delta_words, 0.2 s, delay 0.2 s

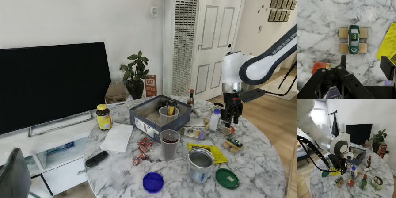R 411 447 594, 10 97 -22, -87 -2 -49, 60. Camera 579, -1 44 90, 100 3 0

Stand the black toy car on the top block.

R right 9 up 14 near 4 tipnear 1 ccw 1 tipright 1 open 1
